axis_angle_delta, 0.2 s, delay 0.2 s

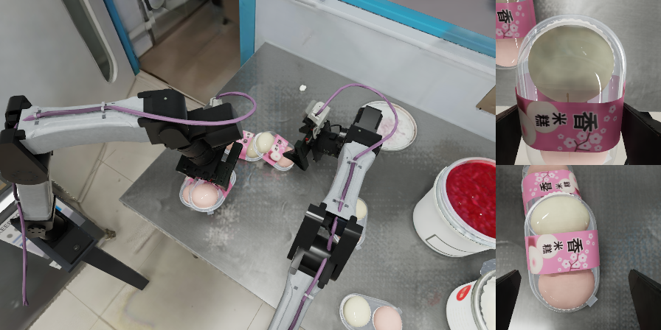R 527 -99 115, 1 94 -33, 100 1 6, 87. L 294 -2 169, 30 -8 -95, 16 -98 13, 74. Camera 63 -255 823, 41 27 -87, 55 -83 0

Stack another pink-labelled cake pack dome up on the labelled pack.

right position: -0.3 0.8 -0.1; rotation: 0.53 0.76 0.38 2.5
left position: 1.6 0.2 -0.9; rotation: 0.81 -0.58 0.08 10.7; gripper: 6.8
